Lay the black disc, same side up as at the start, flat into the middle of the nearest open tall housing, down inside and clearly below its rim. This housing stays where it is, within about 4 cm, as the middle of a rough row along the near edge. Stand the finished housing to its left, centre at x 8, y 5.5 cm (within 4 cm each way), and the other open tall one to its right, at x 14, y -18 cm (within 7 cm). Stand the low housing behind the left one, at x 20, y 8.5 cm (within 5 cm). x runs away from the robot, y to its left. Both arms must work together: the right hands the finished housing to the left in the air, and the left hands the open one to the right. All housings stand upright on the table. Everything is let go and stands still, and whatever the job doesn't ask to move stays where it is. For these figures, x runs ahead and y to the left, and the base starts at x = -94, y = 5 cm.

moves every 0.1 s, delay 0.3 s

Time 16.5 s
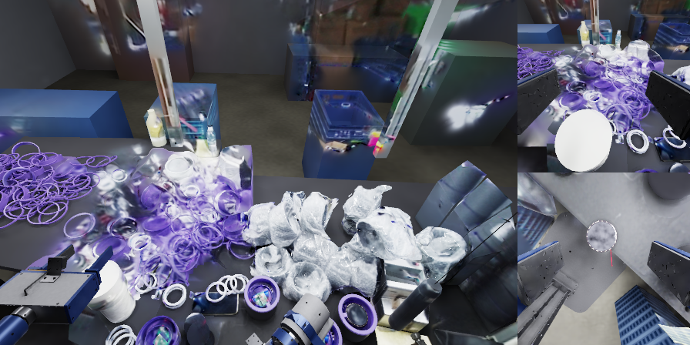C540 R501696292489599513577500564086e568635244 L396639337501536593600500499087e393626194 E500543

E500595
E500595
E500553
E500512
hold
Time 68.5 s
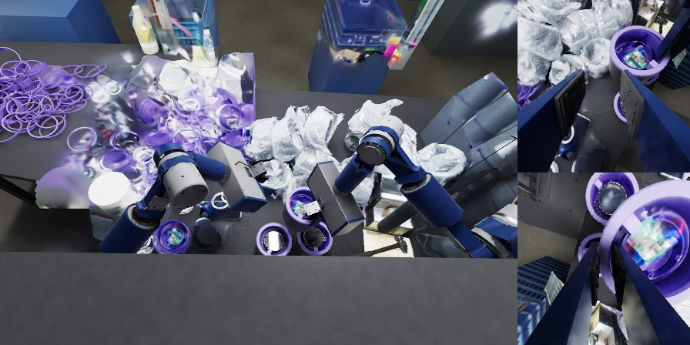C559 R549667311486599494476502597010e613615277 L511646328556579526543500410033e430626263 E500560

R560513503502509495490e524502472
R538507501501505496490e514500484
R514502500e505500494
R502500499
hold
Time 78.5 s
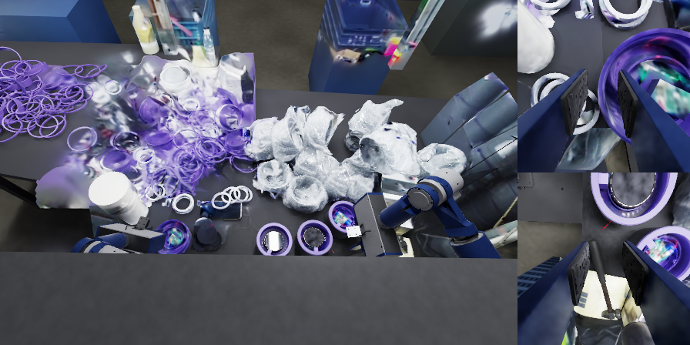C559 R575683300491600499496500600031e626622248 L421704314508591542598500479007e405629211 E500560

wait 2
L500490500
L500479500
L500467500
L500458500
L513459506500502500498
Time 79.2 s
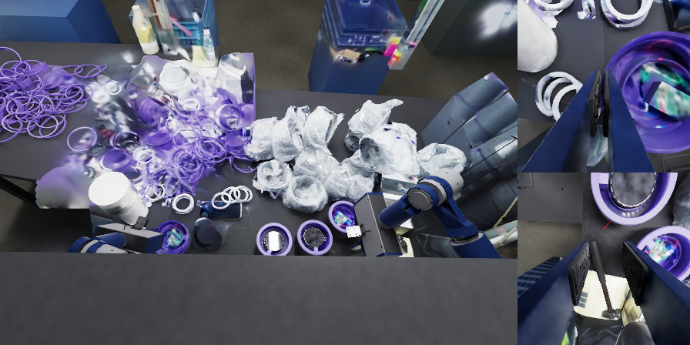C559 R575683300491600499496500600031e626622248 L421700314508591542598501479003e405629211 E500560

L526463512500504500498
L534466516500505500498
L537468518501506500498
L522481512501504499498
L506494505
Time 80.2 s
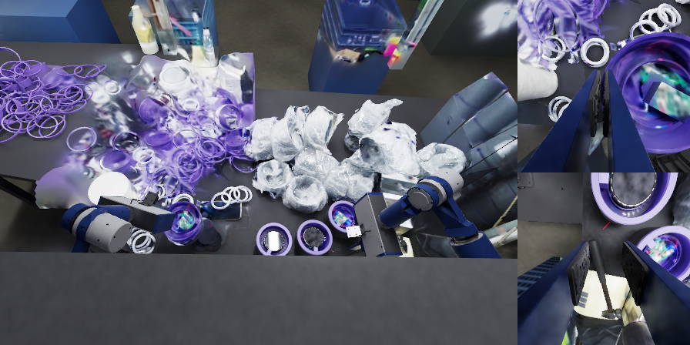C559 R575683300491600499496500600031e626622248 L435676320512591541596500471003e414632225 E500560

L521508513500502499498e507501513
L532511519500505499498e510501519
L541513523500506499498e512501524
L548514525500506498498e514500528
L552515526500506498498e516498531
L555514527501507499499e518496533
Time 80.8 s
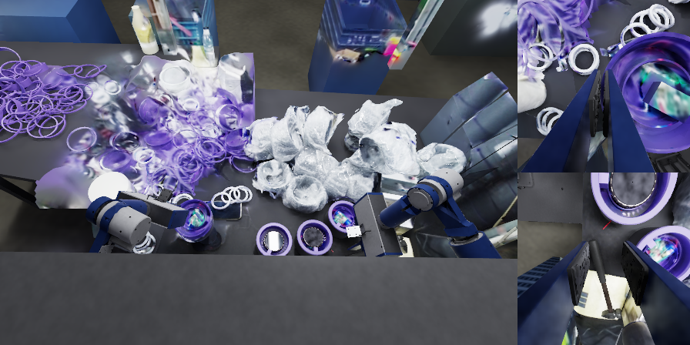C559 R575683300491600499496500600031e626622248 L448681327515591539594500465003e417632232 E500560

L557513526501508499499e518494535
L556512524500508499499e518492536
L553511522500508500499e518489535
L549509519501507500499e518488533
L543507516501507500499e516487529
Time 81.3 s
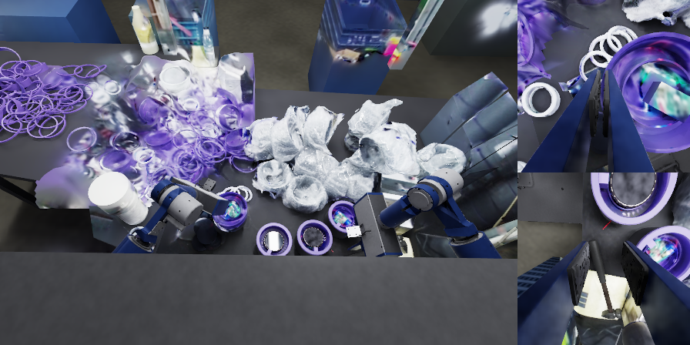C559 R575683300491600499496500600031e626622248 L476690339522591536588498453003e426630248 E500560

L537506514501506501499e515487527
L530505511501505502499e513487524
L523503509501504501499e510489519
L516502506500503501499e508491513
L509501504e505494508
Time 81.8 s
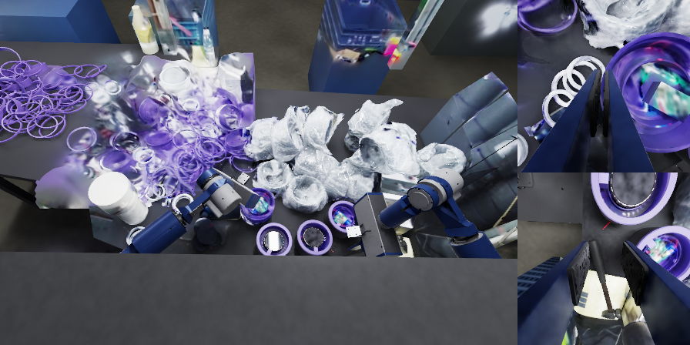C559 R575683300491600499496500600031e626622248 L498694347524591534582500442003e434624263 E500560

L504499502e501498503
hold
hold
hold
hold
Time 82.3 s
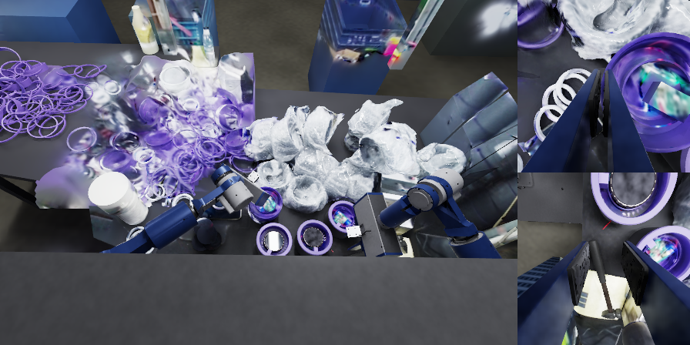C559 R575683300491600499496500600031e626622248 L502695348525591533580500440003e437621268 E500560

L501504501
L502508501
L502505501
L501505501
L500508501
L500509500
L500509500
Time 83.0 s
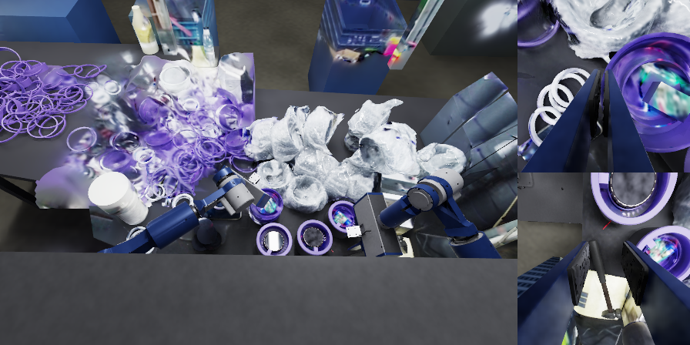C559 R575683300491600499496500600031e626622248 L503698348525591533580500440003e437621268 E500560

L500509500
L500509500
L500505501
L500503501
L501503500
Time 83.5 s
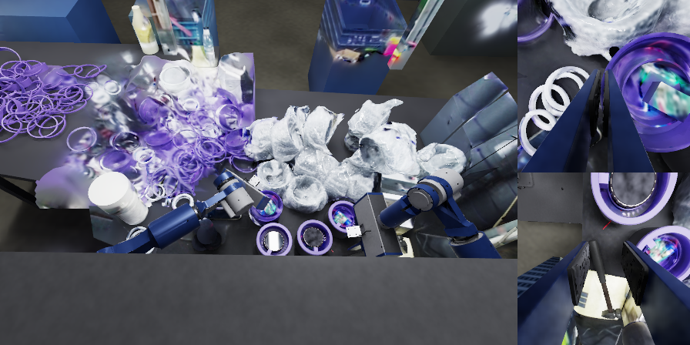C559 R575683300491600499496500600031e626622248 L503703348525591533580500440003e437620269 E500560

L500503500
L500503500
L500502500
L500502500
L500503500
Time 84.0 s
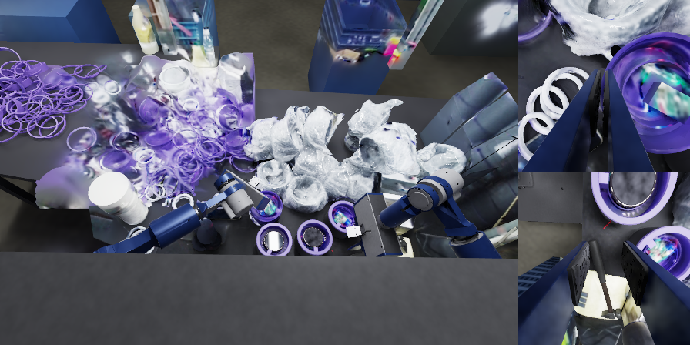C559 R575683300491600499496500600031e626622248 L503704349525591534580501440003e437620269 E500560

L500500500
L500500500
hold
hold
L500500500500500500525
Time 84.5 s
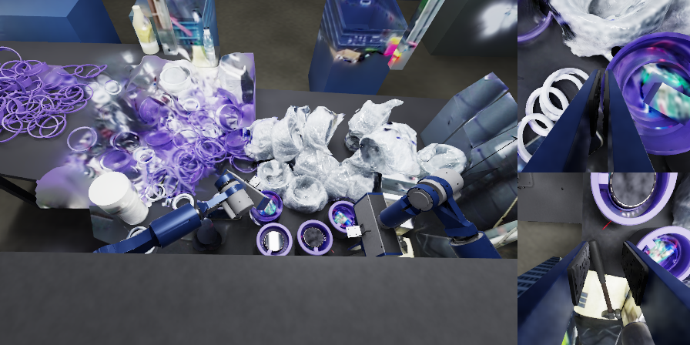C559 R575683300491600499496500600031e626622248 L504704349525591534580501440003e437620270 E500560

L500500500500500500525
L500501500500500500510
hold
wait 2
L500488500
L500476500
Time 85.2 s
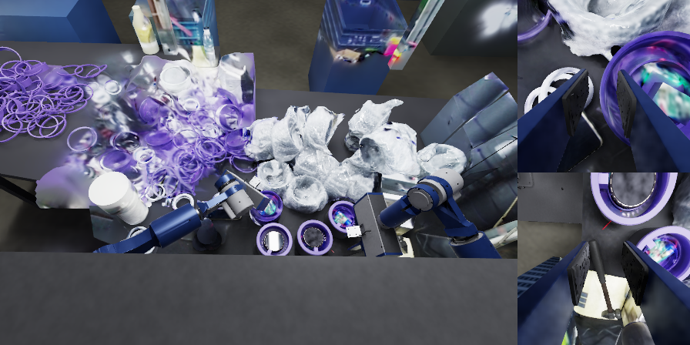C559 R575683300491600499496500600031e626622248 L504705349525591534580501440027e437620269 E500560

L491471495
L481470490
L471472485
L466473484
L479485490
L494497496
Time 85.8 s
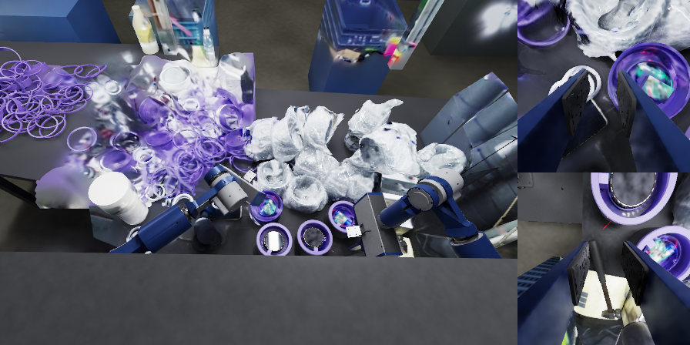C559 R575683300491600499496500600031e626622248 L496690346525590534580500440027e433624265 E500560

hold
hold
hold
hold
hold
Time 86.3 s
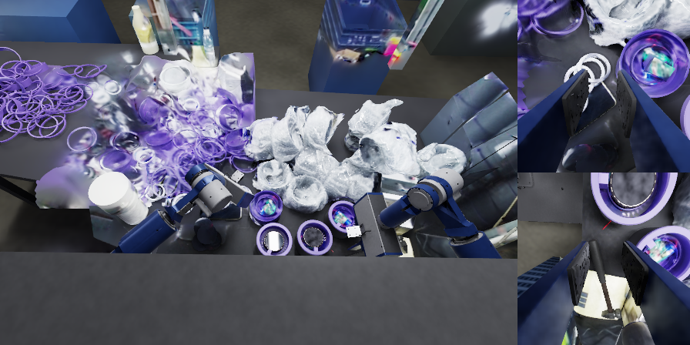C559 R575683300491600499496500600031e626622248 L490686344525591534580500440027e428627261 E500560

hold
hold
hold
hold
hold
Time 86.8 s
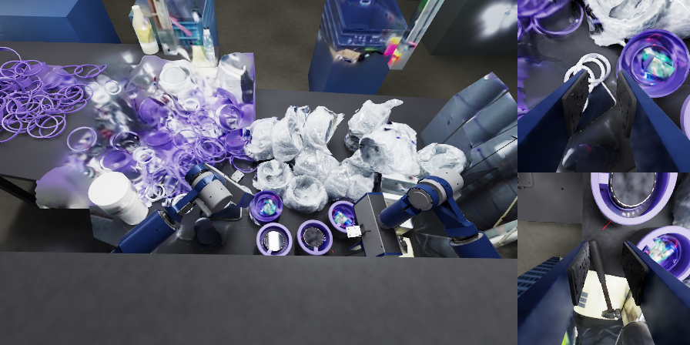C559 R575683300491600499496500600031e626622248 L490686344525591534580501440027e428627261 E500560

hold
hold
hold
hold
hold
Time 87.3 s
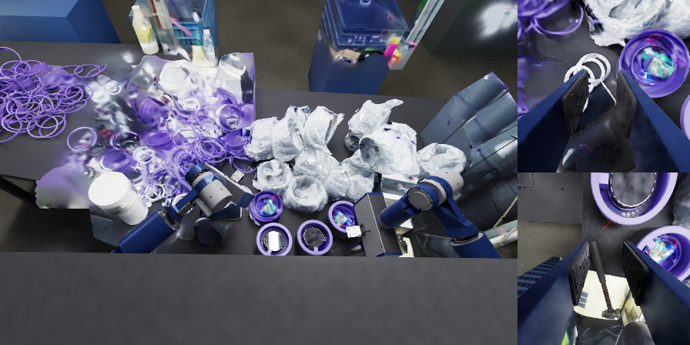C559 R575683300491600499496500600031e626622248 L490686344525591534580501440027e428627261 E500560

done
